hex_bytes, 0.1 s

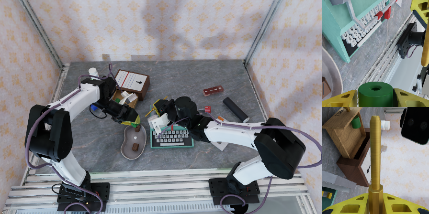R -11 683 463, -70 34 62, -25 -94 23, 9. L -97 707 399, 77 59 -22, 53 -80 -28, 27. Camera 866, 1 83 56, 100 -1 0

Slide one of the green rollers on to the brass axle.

800800800800800800FFF7E183E81C7B47E4806D20
